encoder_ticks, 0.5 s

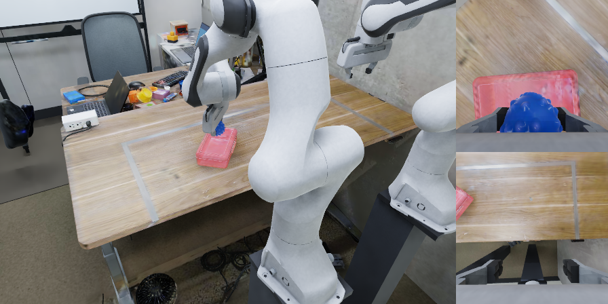R joints -1 -39 -1 -159 -1 120 46, 327 -262 315, 1 0 -100, -4 -100 0, 78. L joints 1 22 -7 -129 6 151 -10, 541 186 106, 1 0 -100, 70 -71 1, 54. Camera -352 624 727, 71 -39 -59, -48 -88 0
2035,1600,2040,239,2039,3416,2569,78,2060,2297,1966,584,2112,3765,1930,54

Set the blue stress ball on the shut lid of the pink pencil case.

2035,1600,2040,239,2039,3416,2569,78,2060,2293,1966,577,2113,3764,1929,49
